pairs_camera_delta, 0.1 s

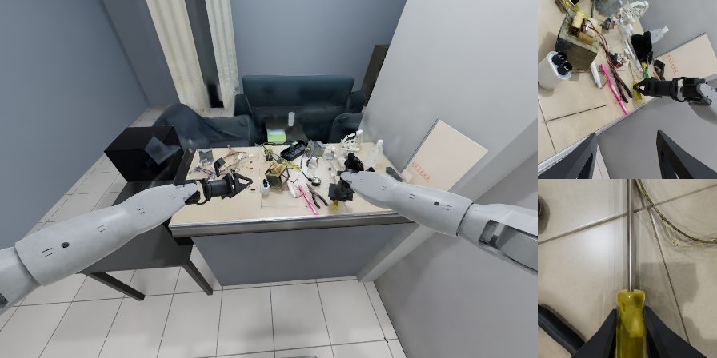R 323 92 882, 8 41 91, 97 17 -16, 22. L -83 19 688, 80 -11 59, 53 -34 -78, 49. Base. Head -3 45. Camera 704, 0 -71 -70

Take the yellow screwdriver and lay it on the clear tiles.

R: position x=+6 y=+12 z=-13 rotation rx=-0.9 ry=+0.2 rz=-0.4 grip=-22 | L: position x=+18 y=+7 z=+2 rotation rx=+1.9 ry=+6.3 rz=-3.8 grip=+1 | base forward=+0 left=+0 turn_left=+0.0
